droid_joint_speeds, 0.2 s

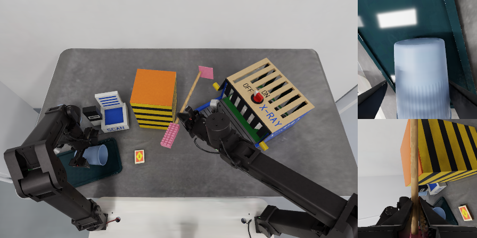R joints 47 77 56 2 -2 83, 315 12 261, 62 70 -36, -19 -31 -93, 9. L joints 16 102 67 -69 3 -69, 237 359 49, -28 -13 -95, 96 -8 -27, 88. Camera 2 8 893, 43 1 -90, 2 -100 0

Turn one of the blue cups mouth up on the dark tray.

[0.00, 0.00, 0.00, 0.00, 0.00, 0.00, 1.00, -0.44, -0.26, -0.27, 0.25, -0.54, -0.52, 0.00]
